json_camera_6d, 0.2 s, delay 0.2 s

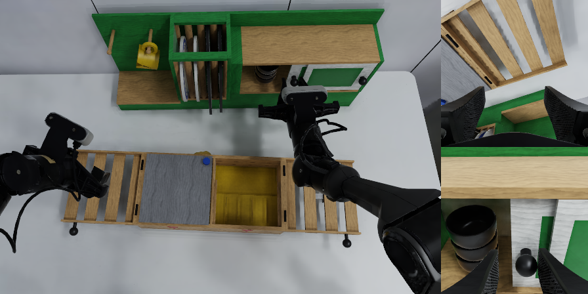R 155 -138 741, -6 -83 55, 100 -5 2, 31. L -257 41 665, 18 1 98, -88 -44 16, 70. Camera 799, 0 -35 -94
{"right": {"position": [0.155, -0.138, 0.741], "rotation": [-0.012, -0.553, -0.833, 0.998, -0.054, 0.022], "gripper": 0.031}, "left": {"position": [-0.257, 0.041, 0.665], "rotation": [-0.431, 0.900, 0.070, -0.884, -0.437, 0.164], "gripper": 0.070}}

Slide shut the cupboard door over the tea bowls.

{"right": {"position": [0.072, -0.135, 0.744], "rotation": [-0.028, -0.563, -0.826, 0.997, -0.073, 0.016], "gripper": 0.030}, "left": {"position": [-0.257, 0.041, 0.665], "rotation": [-0.430, 0.900, 0.069, -0.885, -0.435, 0.166], "gripper": 0.070}}
